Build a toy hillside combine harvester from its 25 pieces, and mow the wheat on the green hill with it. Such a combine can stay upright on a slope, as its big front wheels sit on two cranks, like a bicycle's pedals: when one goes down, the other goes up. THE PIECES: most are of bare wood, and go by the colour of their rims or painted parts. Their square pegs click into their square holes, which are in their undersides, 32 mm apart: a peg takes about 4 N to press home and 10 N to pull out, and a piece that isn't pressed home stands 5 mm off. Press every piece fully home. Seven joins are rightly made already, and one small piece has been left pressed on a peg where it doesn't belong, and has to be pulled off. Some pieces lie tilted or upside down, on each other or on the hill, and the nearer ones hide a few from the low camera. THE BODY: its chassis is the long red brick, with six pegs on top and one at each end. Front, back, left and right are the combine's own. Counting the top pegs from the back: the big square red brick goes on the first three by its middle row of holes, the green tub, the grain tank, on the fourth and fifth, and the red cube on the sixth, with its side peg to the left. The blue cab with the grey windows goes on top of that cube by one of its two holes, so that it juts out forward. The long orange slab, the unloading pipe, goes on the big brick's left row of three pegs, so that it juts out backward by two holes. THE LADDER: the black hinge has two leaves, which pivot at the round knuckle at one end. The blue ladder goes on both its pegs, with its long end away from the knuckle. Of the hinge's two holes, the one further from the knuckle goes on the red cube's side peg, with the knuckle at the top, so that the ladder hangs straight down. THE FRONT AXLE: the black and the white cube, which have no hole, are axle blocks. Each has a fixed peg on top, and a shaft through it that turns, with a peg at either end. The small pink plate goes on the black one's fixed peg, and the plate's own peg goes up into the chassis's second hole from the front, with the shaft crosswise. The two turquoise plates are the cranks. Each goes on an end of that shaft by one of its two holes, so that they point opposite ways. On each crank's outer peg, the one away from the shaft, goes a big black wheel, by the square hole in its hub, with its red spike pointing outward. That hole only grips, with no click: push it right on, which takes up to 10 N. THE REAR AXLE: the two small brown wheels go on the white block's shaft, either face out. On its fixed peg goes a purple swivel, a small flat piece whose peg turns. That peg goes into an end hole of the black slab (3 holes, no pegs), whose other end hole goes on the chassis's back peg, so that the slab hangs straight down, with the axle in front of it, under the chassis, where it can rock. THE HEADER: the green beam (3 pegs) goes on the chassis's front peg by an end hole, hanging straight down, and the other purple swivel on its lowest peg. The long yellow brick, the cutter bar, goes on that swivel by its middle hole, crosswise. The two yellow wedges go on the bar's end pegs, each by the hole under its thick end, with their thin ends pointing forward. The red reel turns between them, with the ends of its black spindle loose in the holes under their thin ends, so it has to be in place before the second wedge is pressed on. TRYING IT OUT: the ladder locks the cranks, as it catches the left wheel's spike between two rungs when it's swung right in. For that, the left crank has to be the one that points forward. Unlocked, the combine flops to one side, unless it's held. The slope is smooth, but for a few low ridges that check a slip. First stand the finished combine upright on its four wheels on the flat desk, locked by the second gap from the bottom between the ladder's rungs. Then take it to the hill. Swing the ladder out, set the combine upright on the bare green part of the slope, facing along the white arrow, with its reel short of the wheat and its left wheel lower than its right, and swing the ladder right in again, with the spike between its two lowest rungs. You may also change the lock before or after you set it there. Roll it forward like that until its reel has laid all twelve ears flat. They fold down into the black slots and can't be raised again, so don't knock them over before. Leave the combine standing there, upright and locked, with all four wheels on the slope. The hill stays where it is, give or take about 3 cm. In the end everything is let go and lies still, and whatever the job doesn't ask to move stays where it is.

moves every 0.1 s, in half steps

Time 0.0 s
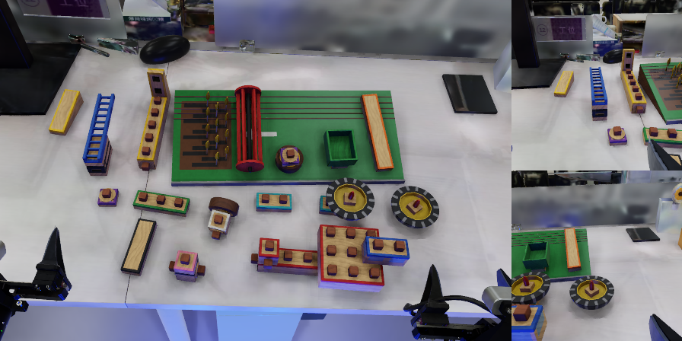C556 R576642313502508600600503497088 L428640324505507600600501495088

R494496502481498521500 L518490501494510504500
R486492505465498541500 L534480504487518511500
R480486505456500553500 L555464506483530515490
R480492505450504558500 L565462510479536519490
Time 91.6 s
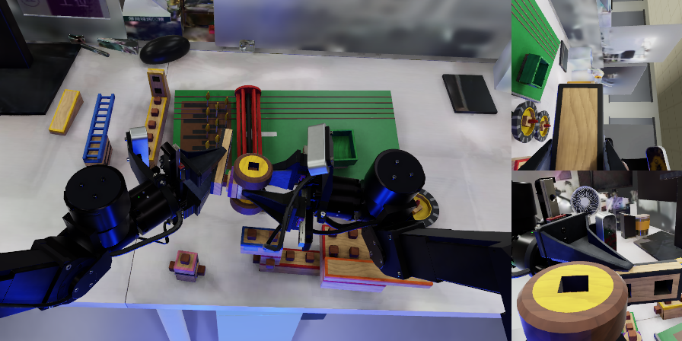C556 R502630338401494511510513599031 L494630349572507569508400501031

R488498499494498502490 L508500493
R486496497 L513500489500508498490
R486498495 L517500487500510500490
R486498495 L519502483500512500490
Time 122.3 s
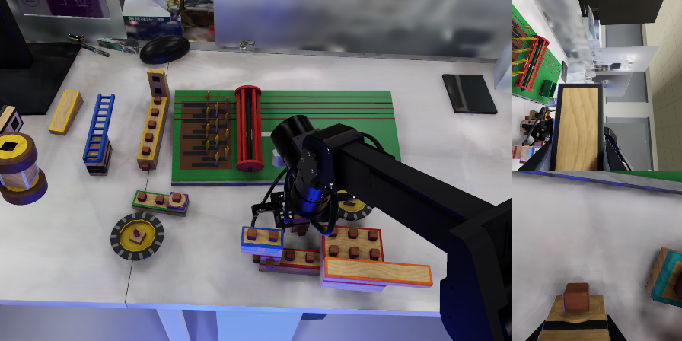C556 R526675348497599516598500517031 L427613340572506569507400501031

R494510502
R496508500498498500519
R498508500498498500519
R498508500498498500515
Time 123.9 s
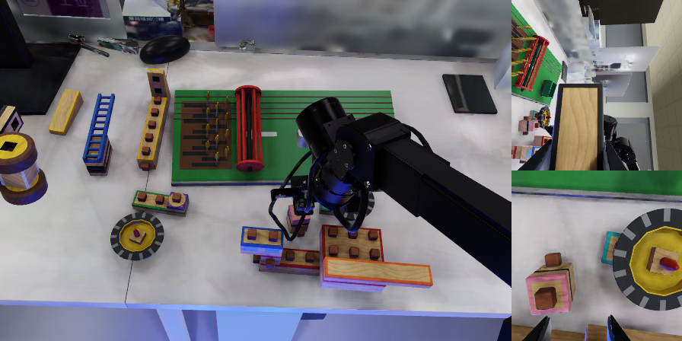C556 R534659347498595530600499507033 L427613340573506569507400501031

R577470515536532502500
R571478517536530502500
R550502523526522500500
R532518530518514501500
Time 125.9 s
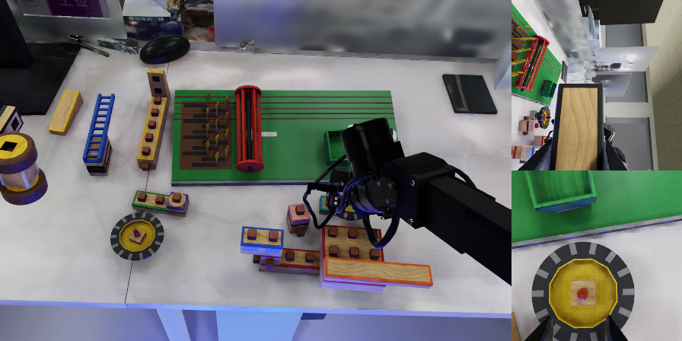C556 R548661353505586550599501489032 L427613340573506569507400501031

R497538520
R497532518
R497528514
R497520510
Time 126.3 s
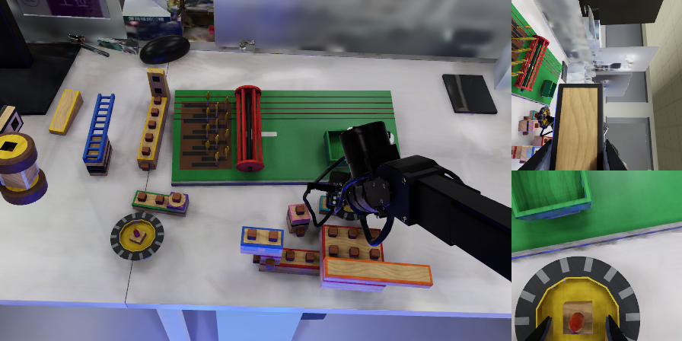C556 R549666356505586550599501487032 L427613340573506569507400501031

R496518506
R496512502
R496508500
R496506500
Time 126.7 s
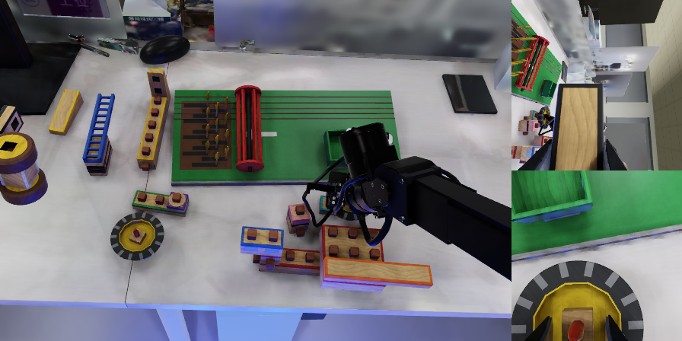C556 R549667357505586550599501487032 L427613340573506569507400501031

R496506498
R496506498498496500468
R496506500498498500468
R498504500498498500481
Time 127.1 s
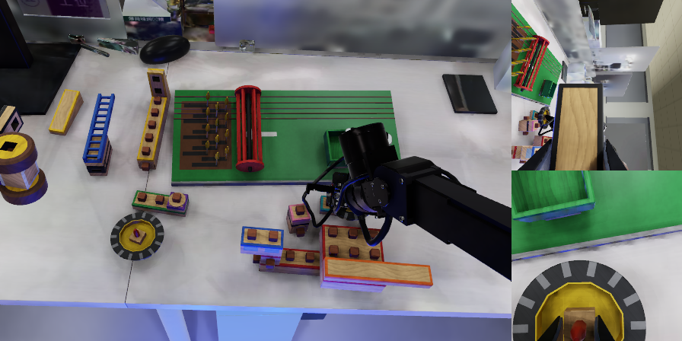C556 R549668357505586550599501488019 L427613340573506569507400501031

R498504498498498500481
R498504498498498500481
R498504498
R498504498
R498484498
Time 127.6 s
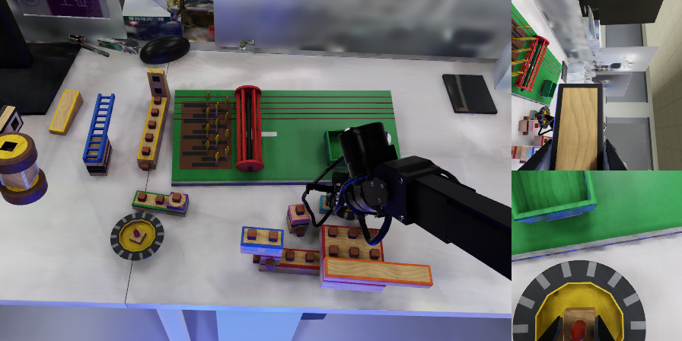C556 R548668357505587550599501489019 L427613340573506569507400501031

R498466500
R484446499500504502490
R472428502504506502490
R446422498506510504490
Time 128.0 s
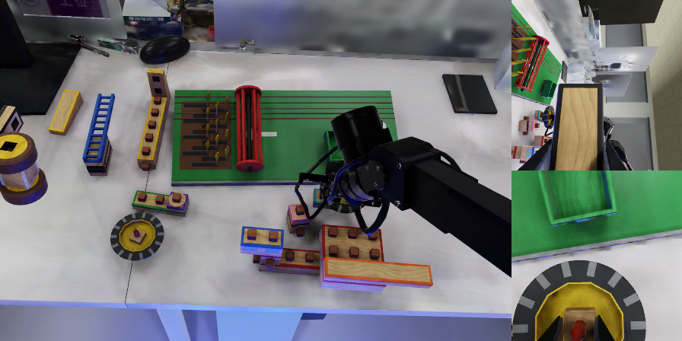C556 R543660357503588548599502489019 L427613340573506569507400501031

R433422493504514504490
R414426480504518506490
R406432472504520506490
R399436461505522508490
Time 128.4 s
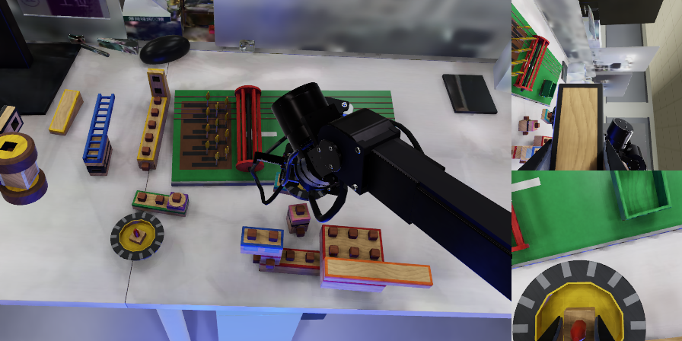C556 R524646354503587550598507482019 L427613340573506569507400501031

R401434455507522508490
R406436444509522509490
R410436438511524509490
R415440430511524509490
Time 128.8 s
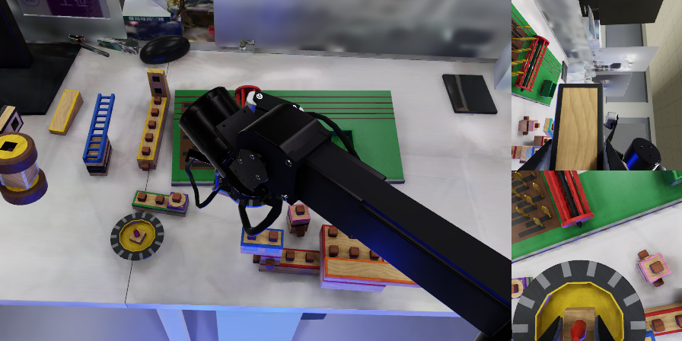C556 R502635342502585553595514473019 L427613340573506569507400501031

R419444423511522509490
R426468415506520502490
R432488410502520496490
R466546444493516482490
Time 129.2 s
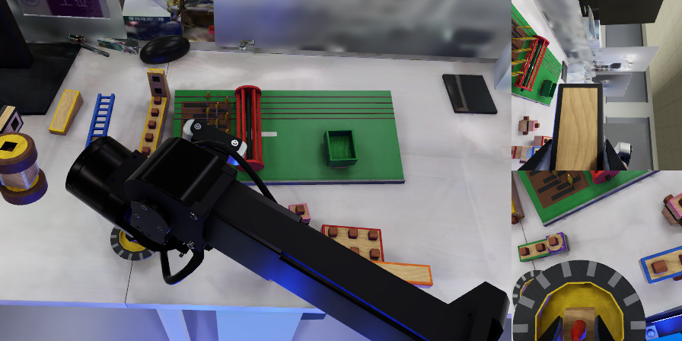C556 R484633326506585553593515466019 L427613340573506569507400501031

R499590482486510473490
R515604509490508477490
R509596507495504486490
R500576506
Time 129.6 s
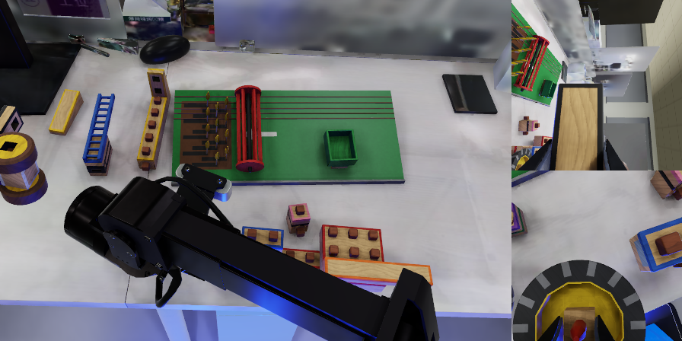C556 R486654324520587545592499462019 L427613340573506569507400501031

R498568504
R500550504
R502532506506502504490
R503506508506502504490
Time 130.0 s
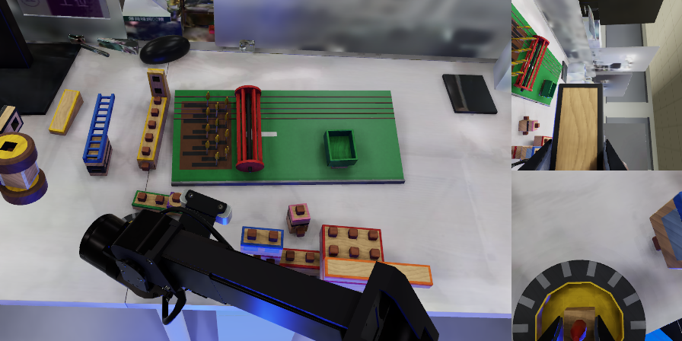C556 R486667324520588544592498462019 L427613340573506569507400501031

R503488508506502504490
R503482508506502502490
R502482506
R504482506
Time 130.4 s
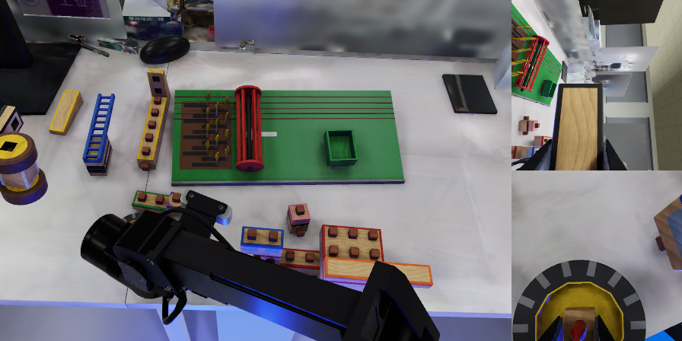C556 R486667324519588544592499462019 L427613340573506569507400501031

R504482506
R504484504
R504488504
R502494502
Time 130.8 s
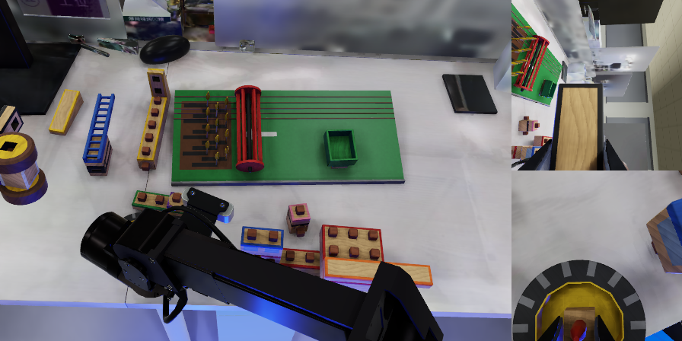C556 R486665324520587546592500461019 L427613340573506569507400501031

hold
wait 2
R500506500
R500514502
R500516502502500502490
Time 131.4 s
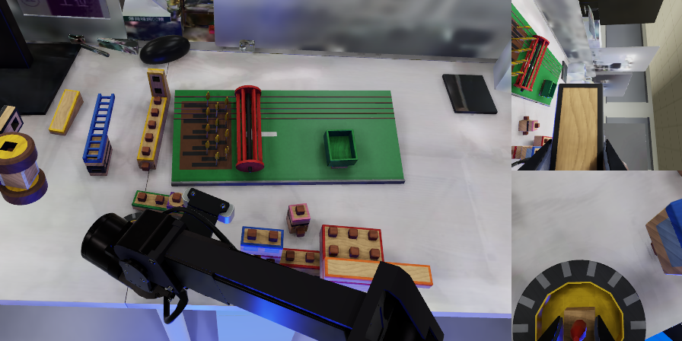C556 R487666325520586546592500461019 L427613340573506569507400501031

R498516502
R498508504
R498502504
R500502502500498500519
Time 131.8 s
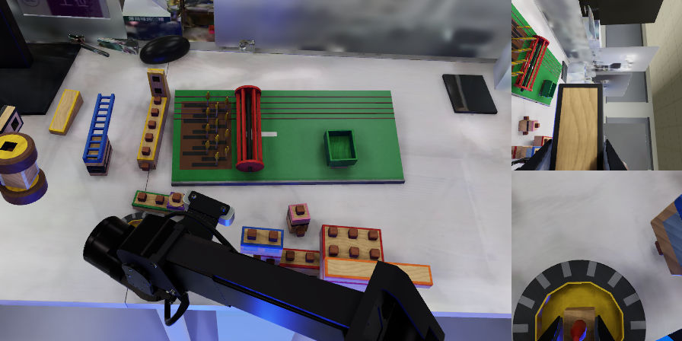C556 R487667325519586547592501461021 L427613340573506569507400501031

R500502502500498500519
R500502502500500500515
R500504500
R500504500
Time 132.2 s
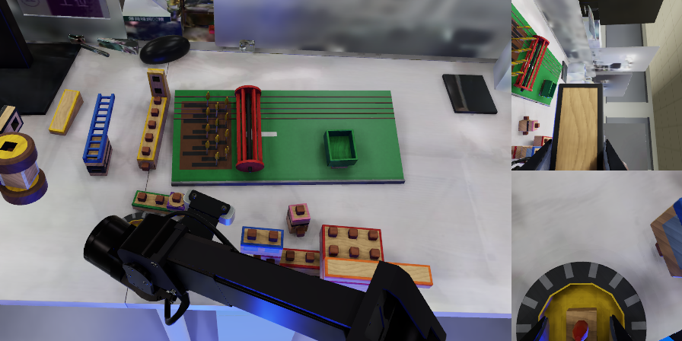C556 R486667325519586547592501461037 L427613340573506569507400501031

R500504500
hold
R497488492
R495474484498502502500
R507460487494512506500
R520450495493520509500
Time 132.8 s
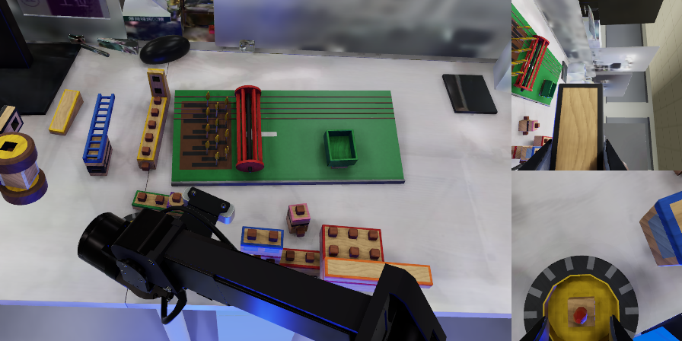C556 R487662324520587545591502458037 L427613340573506569507400501031

R536442506489532515507
R547442513487538517507
R563440516483548519511
R571438513483556521508
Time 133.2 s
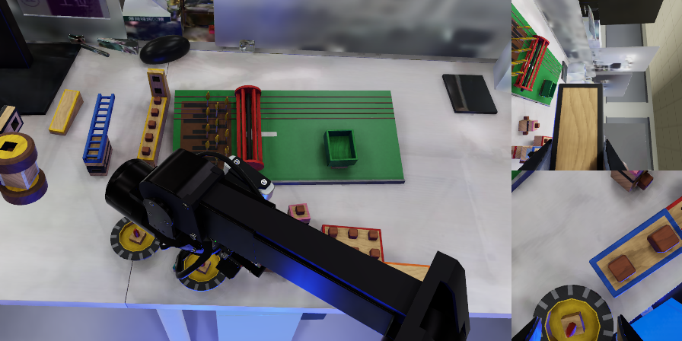C556 R497651328521592534575507435049 L427613340573506569507400501031

R579452507482562525500
R580466502480566525500
R576492501480568525500
R574512499480570525500
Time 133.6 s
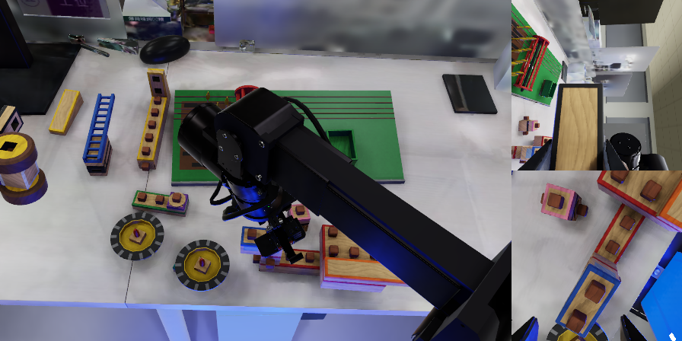C556 R513645330517597515539507408051 L427613340573506569507400501031

R564534496482568525500
R556546496486566525500
R540556495489552521500
R528558496491542517500
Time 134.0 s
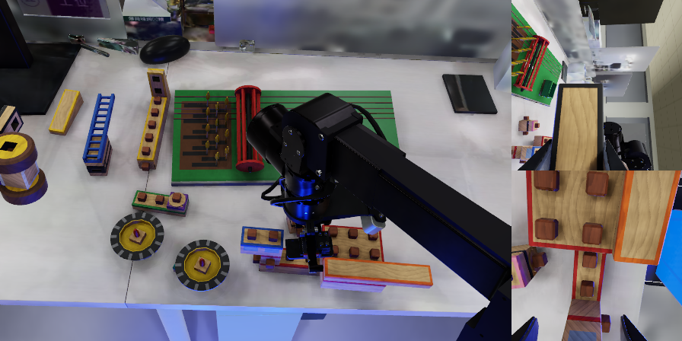C556 R525655329510600501502501400051 L427613340573506569507400501031

R510560497495524512500
R502560498499510508500
R494534498500504506500
R492510501
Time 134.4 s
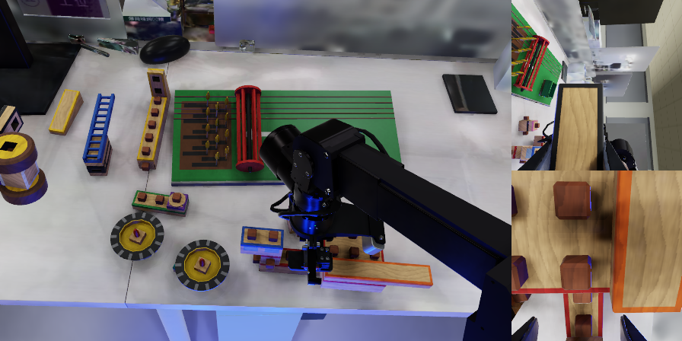C556 R527664329507600500494500400051 L427613340573506569507400501031

R494500498
R496498496
R496500496
R496500496
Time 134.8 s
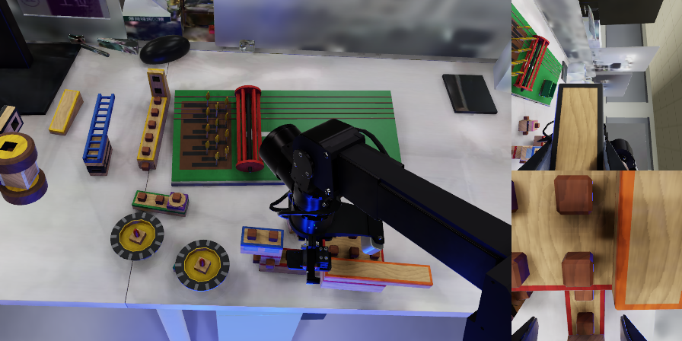C556 R526664329506600500494500400051 L427613340573506569507400501031

R498500496
hold
hold
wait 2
R502514500
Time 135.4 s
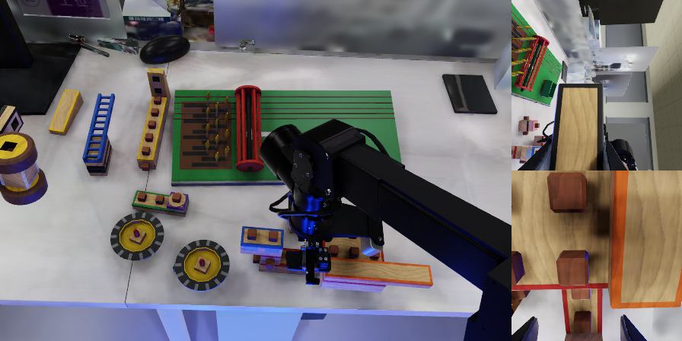C556 R526664329505600499493500400051 L427613340573506569507400501031

R502530500
R502538502
R500538504
R500536504
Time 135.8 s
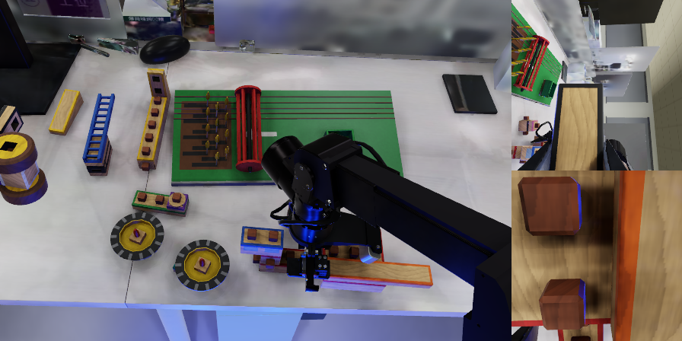C556 R527670329505600500493500400051 L427613340573506569507400501031

R500534502
R498526502
R498520502
R500514500
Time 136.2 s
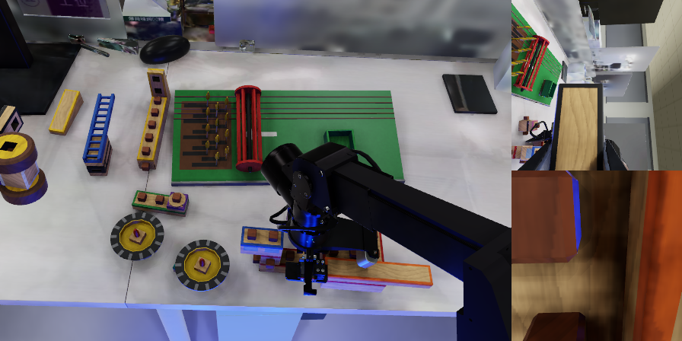C556 R527674329505600500493500400051 L427613340573506569507400501031

R500510500
R500506500500498498460
R500506500500498498460
R500506500500498498463
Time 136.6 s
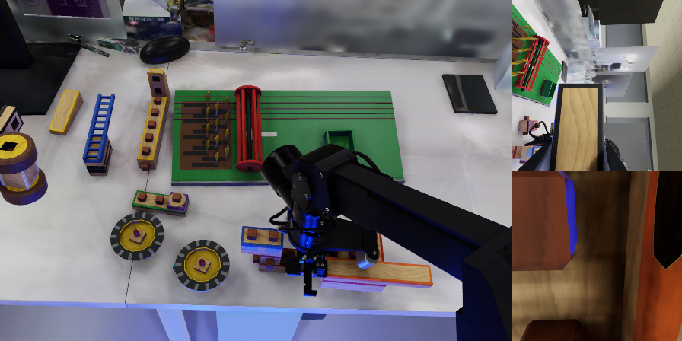C556 R527674329505600500493500400031 L427613340573506569507400501031

R500506500500498498469
R500504500500498498469
R500504502500498498469
R500504500
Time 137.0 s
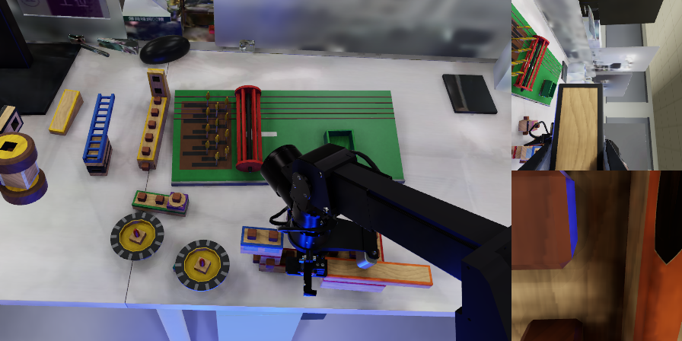C556 R527674329505600500493500400031 L427613340573506569507400501031

hold
R500486502
R500468504
R499448516500494500490
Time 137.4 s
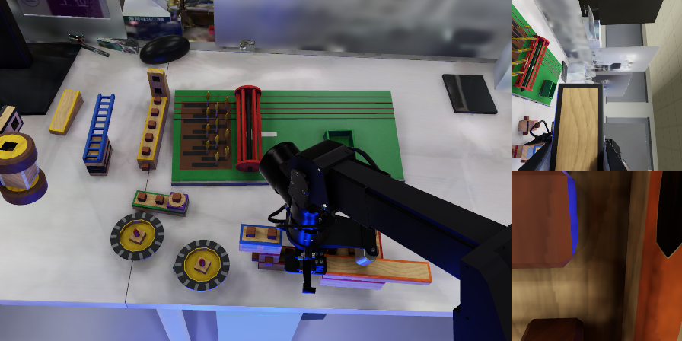C556 R526672330505600500494500400031 L427613340573506569507400501031

R502432528500490500490
R507424544500486500490
R511422549500482498490
R516424551500478496490
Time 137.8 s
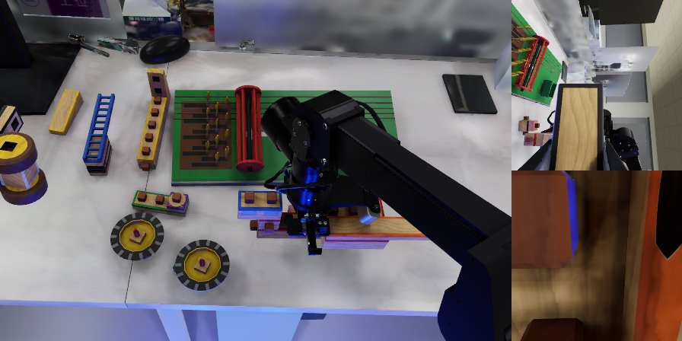C556 R525659340504600502503502400031 L427613340573506569507400501031

R519428549498476496490
R523458541498478496490
R524484534498480496490
R517510517498488496490
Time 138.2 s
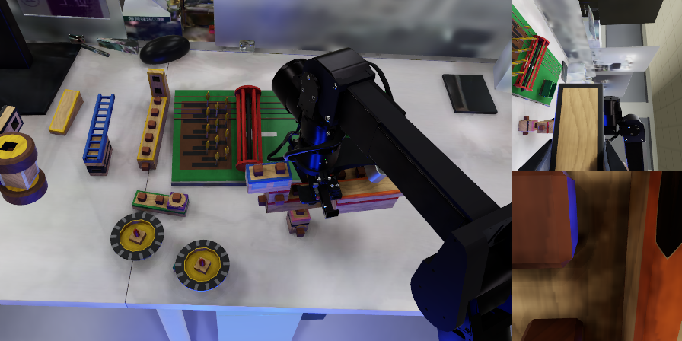C556 R528655349505600501516500401031 L427613340573506569507400501031

R510524505500494498490
R506514500
R506496504
R506488506
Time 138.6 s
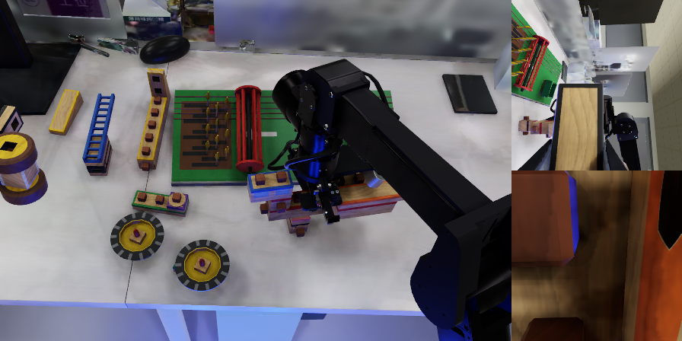C556 R529660348506600499518498402031 L427613340573506569507400501031

R508490503
R508490503
R506490504
R506490504
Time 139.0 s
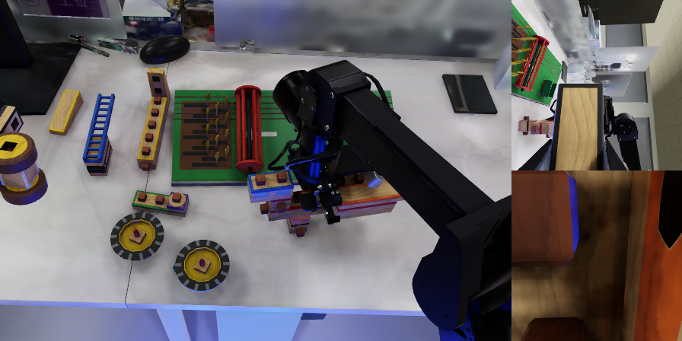C556 R529660349506600500518499402031 L427613340573506569507400501031

R506490504
R506490504
R504490502
R504490502
R504490502
R504492500
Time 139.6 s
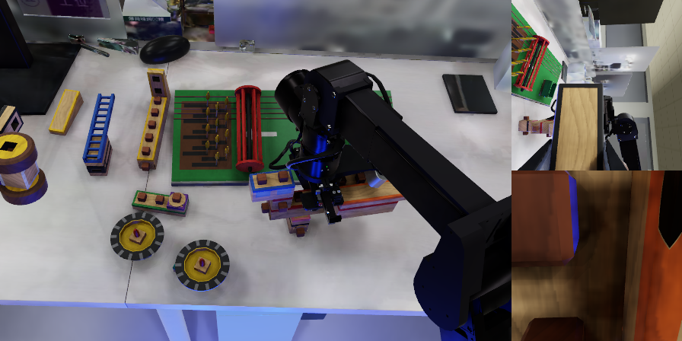C556 R530659349505600500518499402031 L427613340573506569507400501031

R502492500
R500494500
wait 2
R502500500
R504502500
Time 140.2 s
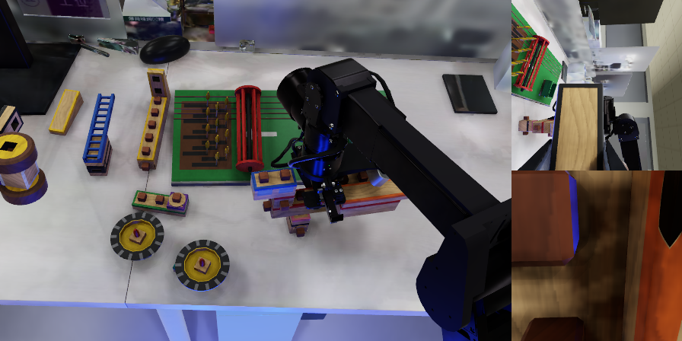C556 R530659349505600501518500402031 L427613340573506569507400501031

R506502500
R508502501
R506502502
hold
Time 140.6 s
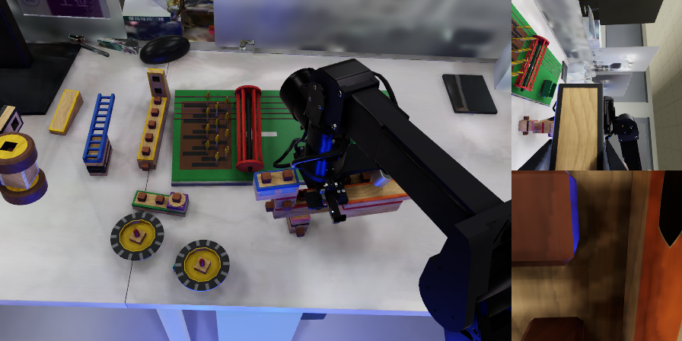C556 R531659349506600501517500402031 L427613340573506569507400501031

hold
hold
R502504500
R502504500
R500504500
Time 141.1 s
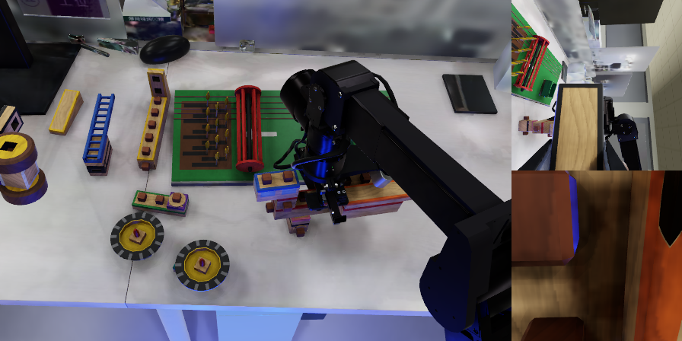C556 R531659349506600501518500402031 L427613340573506569507400501031

R500504500
R500504500
R500506500
R500504500
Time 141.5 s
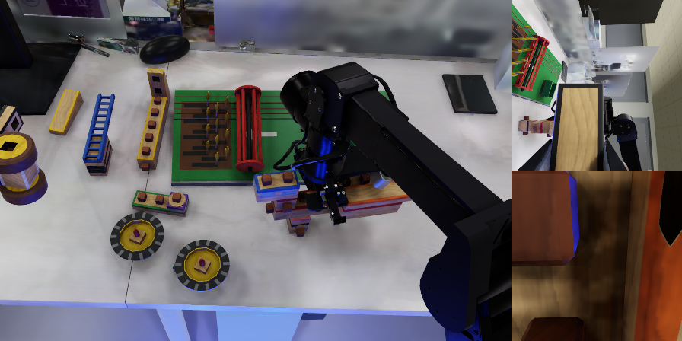C556 R531660349506600501518500402031 L427613340573506569507400501031

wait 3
R498504500
R498508502500502500490
R500512500
R500516498498502498490
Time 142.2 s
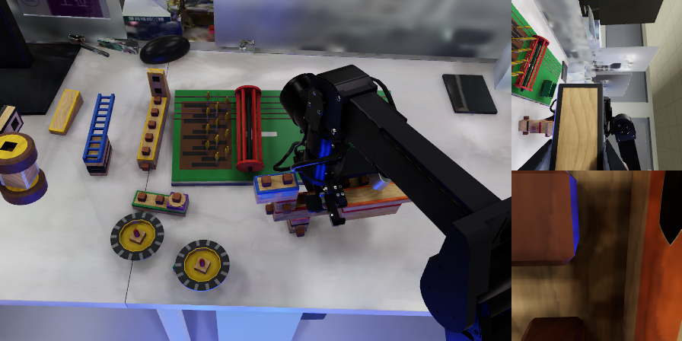C556 R531661349506600501518500402031 L427613340573506569507400501031

R500514500
R500518498
R502524496496502496490
R502522496
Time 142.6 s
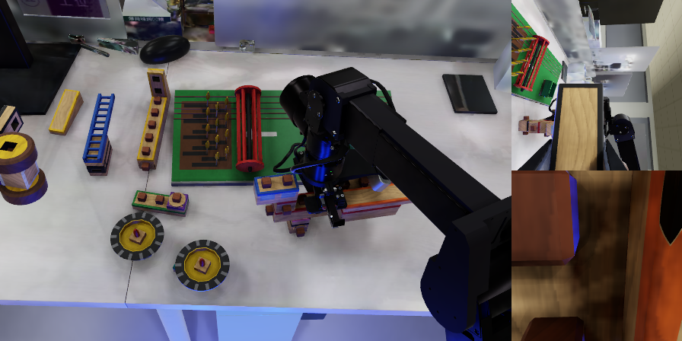C556 R531662349506600501517500402031 L427613340573506569507400501031

R502522494494500496490
R504526494494500496490
R504528494494500494490
R503532492492500495490
R505536490490500495490
R505540490489500493490
R507544487487502493490
R500500500500500500490
hold
R500506498
R500508498
R500504498
R500502498
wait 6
R500486502
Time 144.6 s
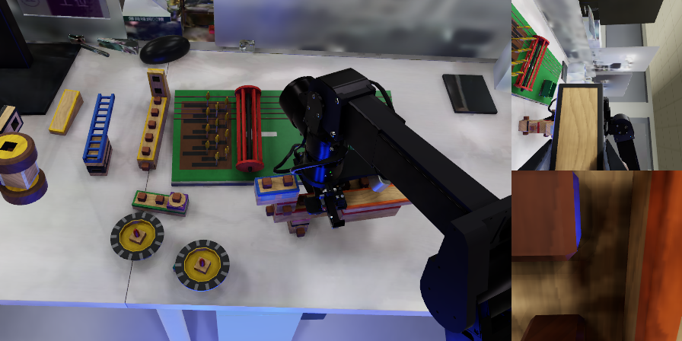C556 R531662349506600501517500402031 L427613340573506569507400501031

R498470504500498502490
R499466518513484513490
R500472530522470523490
R497472546536456530490
